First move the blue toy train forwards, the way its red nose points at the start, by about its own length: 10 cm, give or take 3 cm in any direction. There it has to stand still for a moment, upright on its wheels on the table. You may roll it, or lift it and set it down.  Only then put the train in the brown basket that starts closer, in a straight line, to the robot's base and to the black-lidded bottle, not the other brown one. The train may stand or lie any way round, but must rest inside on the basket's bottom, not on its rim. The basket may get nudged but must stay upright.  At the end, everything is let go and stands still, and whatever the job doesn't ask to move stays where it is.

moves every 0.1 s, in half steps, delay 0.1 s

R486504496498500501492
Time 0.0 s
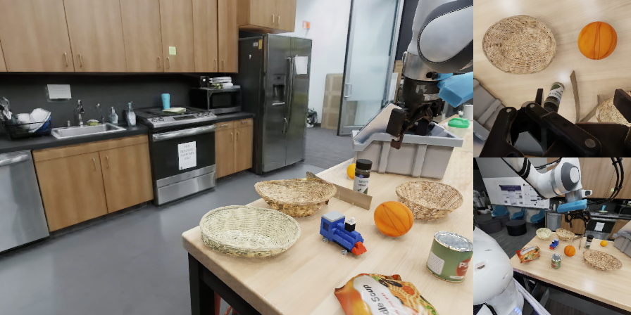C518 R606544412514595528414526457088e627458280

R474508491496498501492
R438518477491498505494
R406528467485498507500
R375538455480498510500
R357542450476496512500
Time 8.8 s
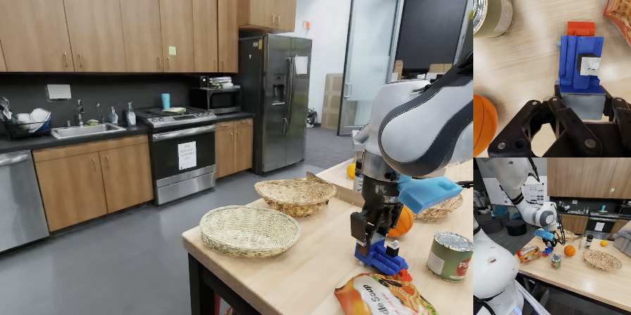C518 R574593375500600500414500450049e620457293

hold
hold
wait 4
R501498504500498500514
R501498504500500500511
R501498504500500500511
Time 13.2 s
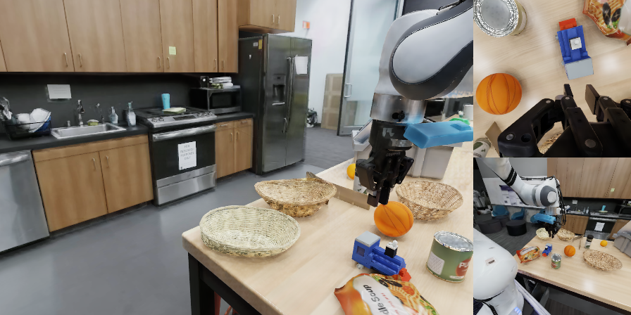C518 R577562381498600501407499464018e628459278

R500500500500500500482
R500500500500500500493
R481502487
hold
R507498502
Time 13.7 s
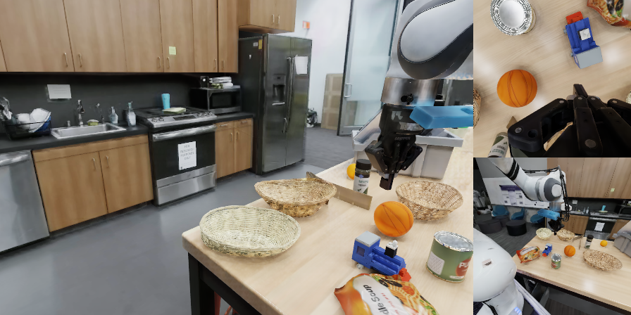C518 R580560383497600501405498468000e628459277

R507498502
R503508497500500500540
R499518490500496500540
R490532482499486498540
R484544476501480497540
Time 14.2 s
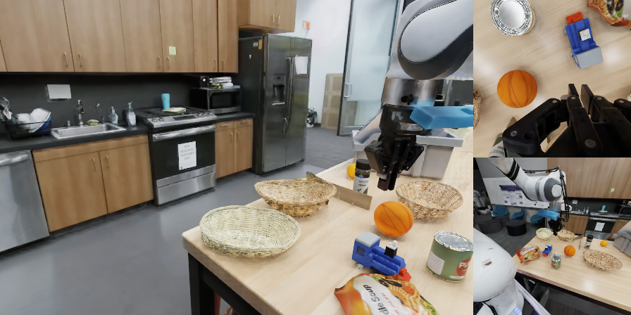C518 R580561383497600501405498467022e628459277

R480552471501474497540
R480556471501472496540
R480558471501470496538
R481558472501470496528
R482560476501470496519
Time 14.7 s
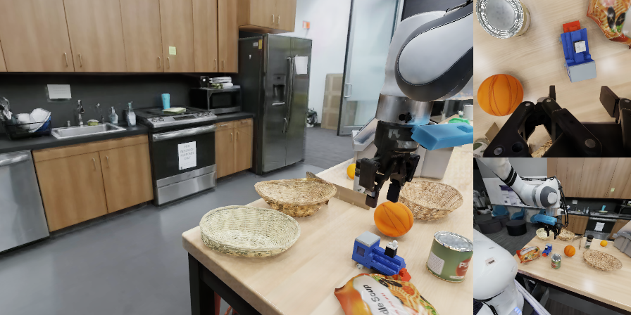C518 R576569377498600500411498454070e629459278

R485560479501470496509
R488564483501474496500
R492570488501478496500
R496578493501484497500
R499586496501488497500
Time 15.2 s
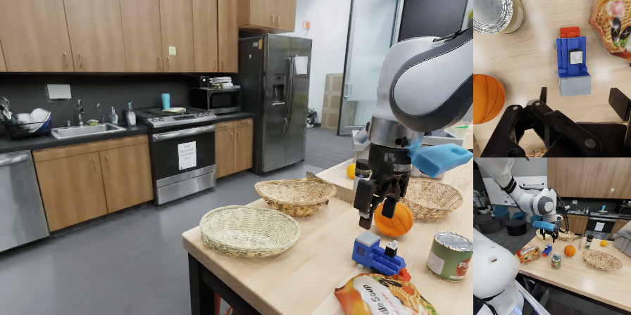C518 R573579374499600500418499443080e627458283

R501582497501492497500
R502574499501494497500
R500558500501494497500
R500542500501494497500
R498528501501494497500
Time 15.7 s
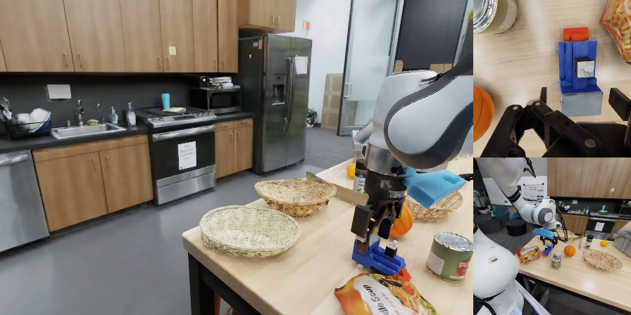C518 R573591373499600500418499442080e623457289

R500516500501494497500
R500512500501494497460
R500508500501494497460
R500508500501494497460
R500508500501494497460
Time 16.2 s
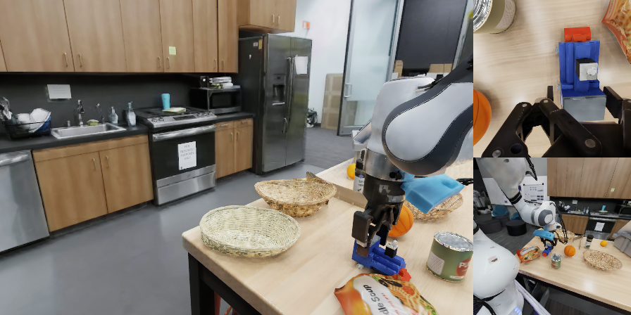C518 R573592373499600500418499442056e622457291

R500508500501494497460
R500508500501494497460
R500508500501494497460
R502508499501496497460
R502508499
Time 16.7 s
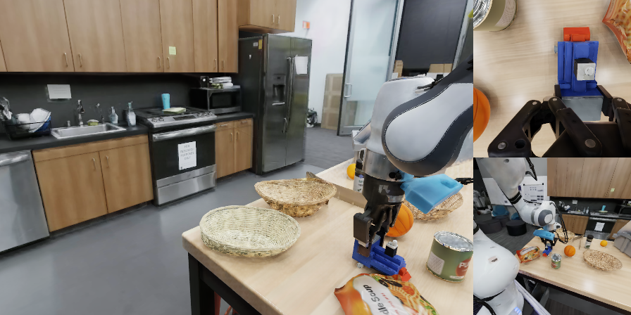C518 R573592374500600500419500441049e622457291

R502508499
R504508499
R504508499
R504508499
R504508499
R504508499
R504508499
R504508499
R504508499
R504508499
R504508499
R505494496
R505482496
R505446496
R505412496
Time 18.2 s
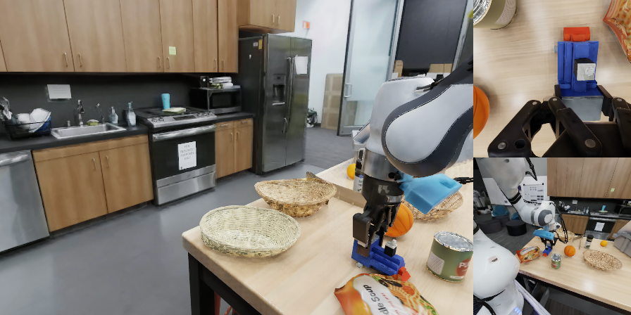C518 R573592374500600501420500440049e623457289

R504364499500512500490
R504330501500526500490
R526322517503542501490
R550328533503552501490
R587376559502558499490
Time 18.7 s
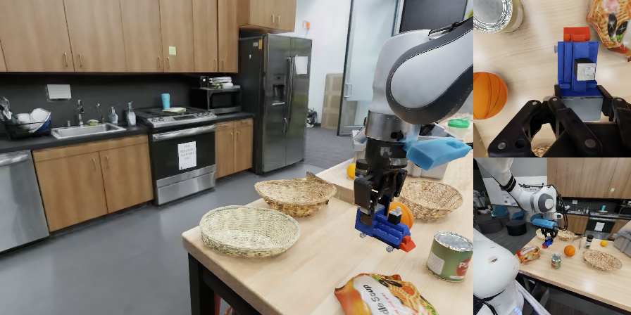C518 R574568376500600500412500452049e628458280

R612420578500560500490
R629458592497560499490
R633480597496560499490
R630488602493558498490
R626490607495558497490
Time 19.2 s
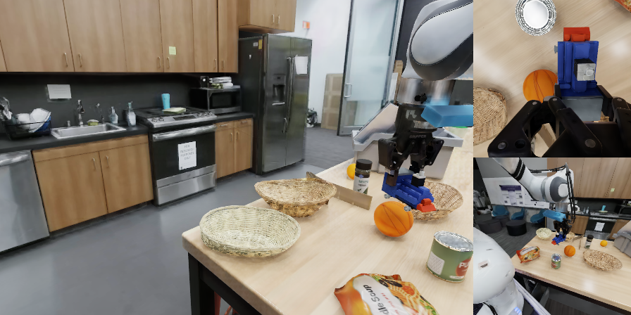C518 R596560392499600502401499485049e627459280

R623492612495558497490
R622492617497560499490
R623498619497560499490
R624504621497560499490
R622514621497560499490
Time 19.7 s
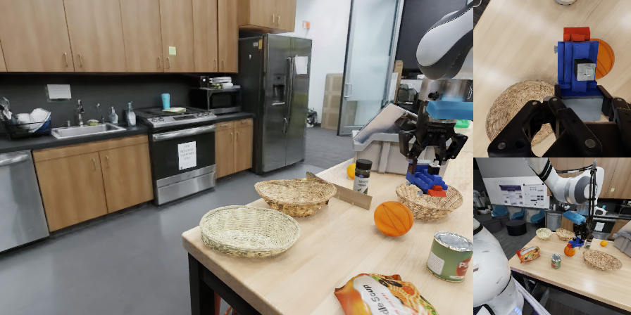C518 R620561411500600501402499520049e624458296

R620522622497560499490
R612526618498558501490
R605528614499556503490
R586522601499548504490
R572516591501542504490
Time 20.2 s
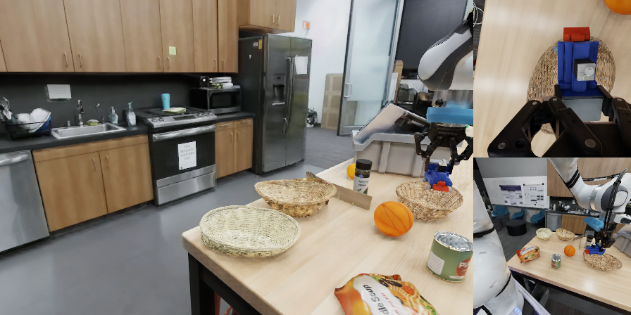C518 R642568429502600500414502551049e623460316

R551506570501534504490
R536498554502526506490
R518490536502518506490
R507484523502514506490
R500480515502510506490
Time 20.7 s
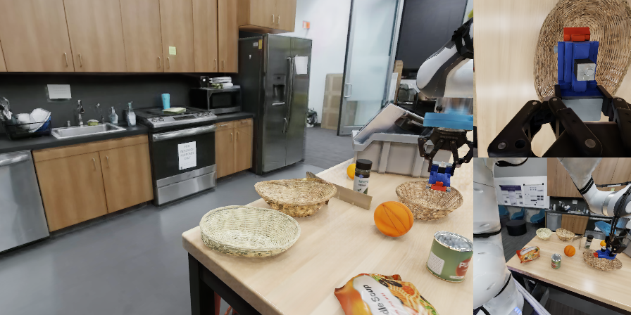C518 R650572437503600500421503561049e623464327

R497478509502508506490
R496478508500508506490
R495480506500508506490
R497480505500508506490
R497482503500508506490
R497482503500508506490
R497482503500508506490
R497482503500508506490
R497482503500508506490
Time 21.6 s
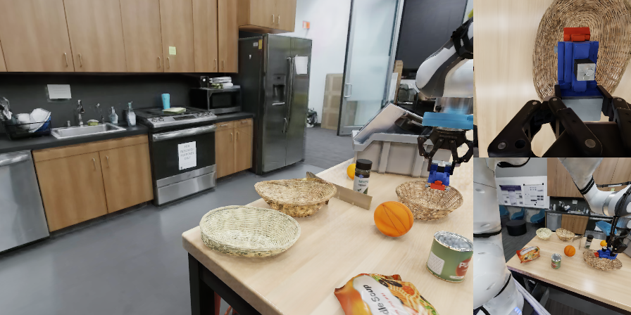C518 R650572438503600500421502562049e623464327

R497482503500506506490
R498486501
R499492498
R499496496
R499498496
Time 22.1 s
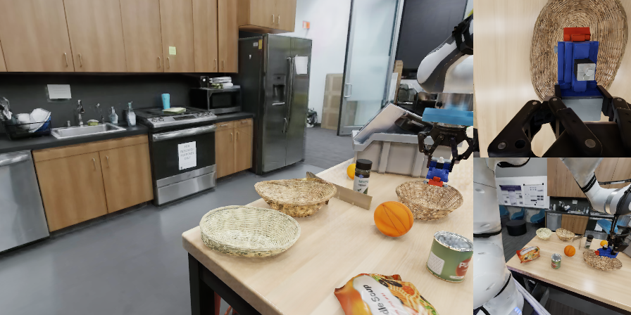C518 R649570439500600501423500564049e623464327

R499498496
R499498496
R499498496
R499498496
R499498496
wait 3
R499510498
R499524498500502500490
R501552497
R501580497500506500490
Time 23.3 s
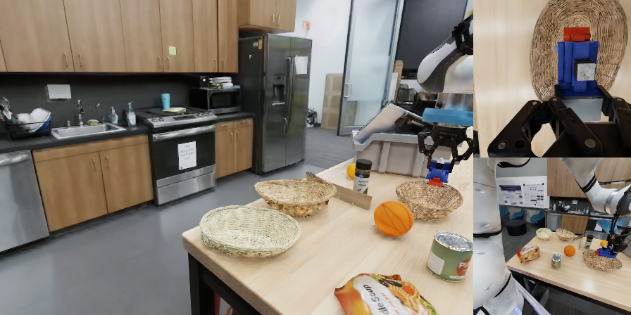C518 R649571438500600499423500564049e623465329

R502592499
R503596501
R503582501
R501566502
R499546503
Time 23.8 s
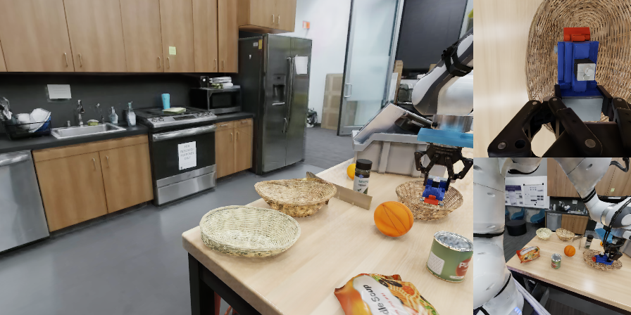C518 R650586438500600498425501566049e623468334

R499532503
R496520501
R496512501506498498490
R496508499506496498522
R496508499504496501522
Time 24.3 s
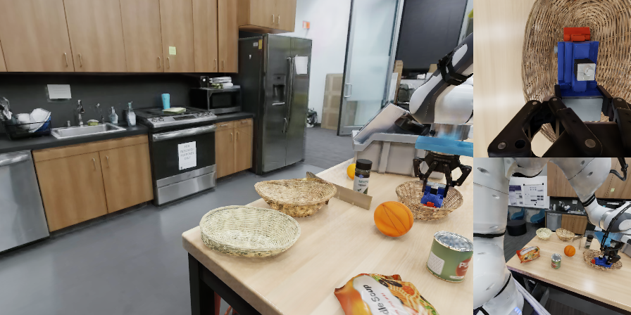C518 R650589438500600498426501567049e623469336

R495508497504496499522
R495508497504496499515
R497508497504496499505
R497508497
R497508497
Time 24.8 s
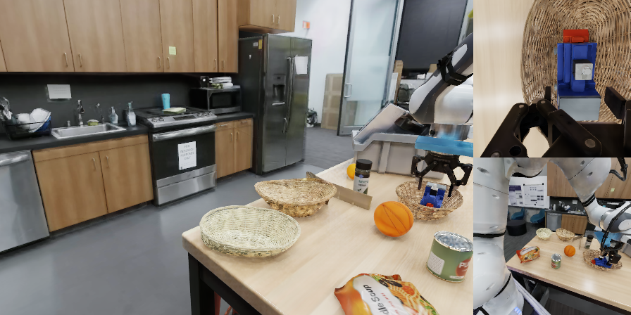C518 R650589438500600498426501567071e623469336

R497508497
R497508497
R497506497
R499504496
R501500496
R503498497
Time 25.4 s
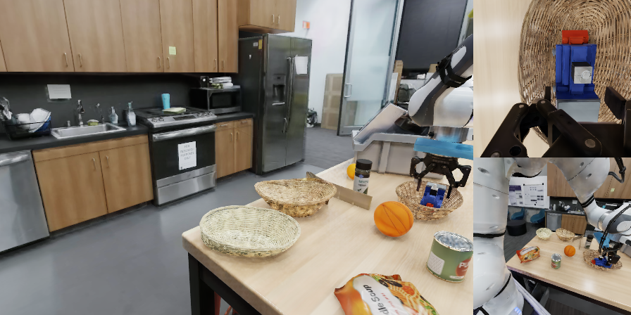C518 R649591439500600500425500566071e623469337

R503496497
R501496497
R501496497
R501496496
R501496497
R501496497
R501496497
R501496497
R501496497
R501496496
R501498496
R501498496
R501496496
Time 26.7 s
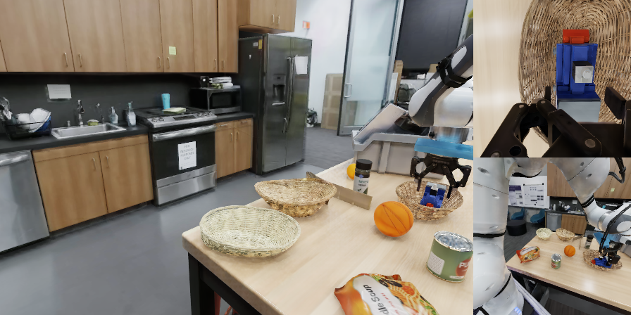C518 R649590438500600500425500566071e623469336

R501496496
R501496496
R499496496
R499496496
R499496496
R501498497
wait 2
R501488497
R499478498
R499450498
R501428496
R502400493498500501518
R502378493496502499518
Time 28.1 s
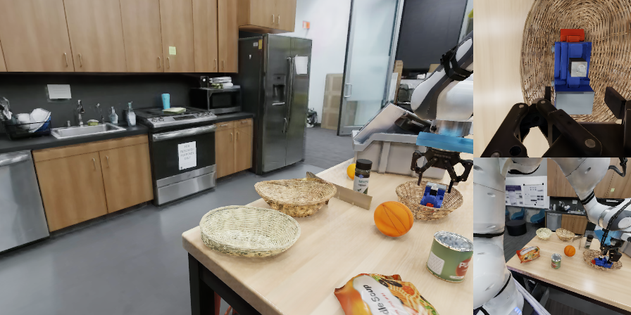C518 R649581439499600502424498565079e623466331

R505374494496502499514
R507378496495504497505
R507406496495504497500
R508434498494506495500
R508464500494506495500
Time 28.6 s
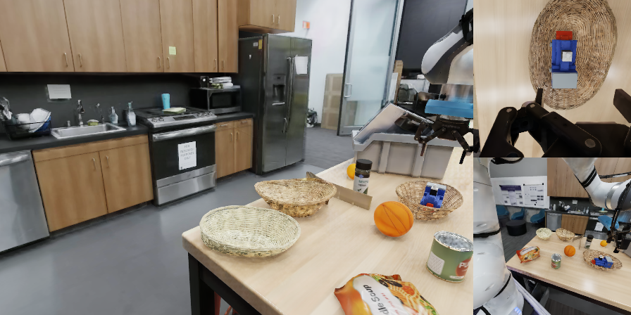C518 R648562438498600503423497564088e624463324

R508486500492506496500
R508496500492506496500
R509498501492506496500
R509498501494506495500
R509498503494506495500
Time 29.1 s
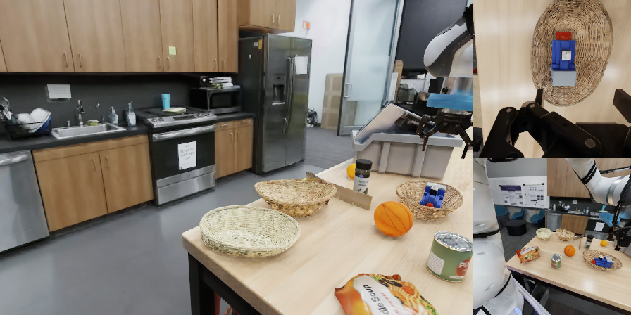C518 R648561438498600503423497564088e624462322

R509498503494506495500
R509498503494506495500
R509498503494504495500
R508498504494504495500
R506498505495504497500
R506498505495504497500
R506500505495504497500
R506500505495504497500
R504500505495504497500
R504500505495504497500
R504500507495504497500
R504500507
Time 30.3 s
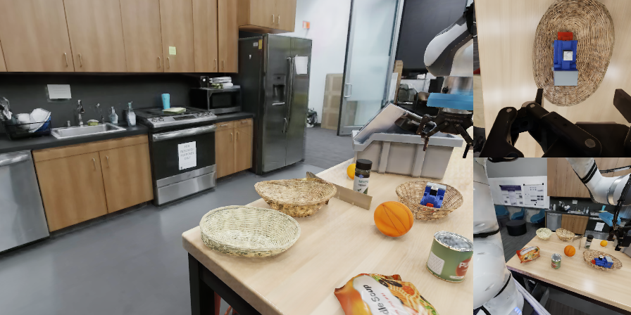C518 R649560437499600502424498565088e624462323

R504500507
R504502507
R504502507
R504502507
R504502507
R504502505
R504502505
R504502505
R502502506
R502502506
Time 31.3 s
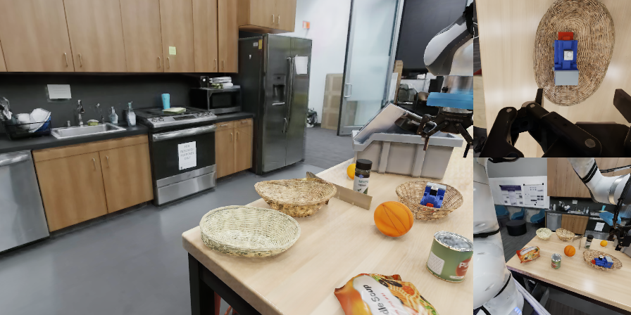C518 R649560437499600501425499566088e624463323

R502502506
R502504506
R502502506
R499502504
R499502504
